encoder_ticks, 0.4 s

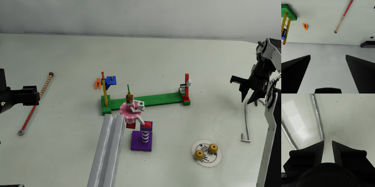R joints -14 144 125 -74 -2 5, 461 -397 49, -4 4 -100, 33 94 3, 18. L joints 8 42 45 -38 0 0, 259 325 259, 81 10 -58, -13 99 -1, 75. Camera -122 -37 708, 66 5 -75, 8 -100 0
1894,3687,3472,1209,2022,2108,18,2137,2529,2562,1612,2046,2045,75

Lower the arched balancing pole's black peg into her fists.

1885,3693,3472,1243,2033,2083,19,2137,2529,2562,1612,2046,2045,77
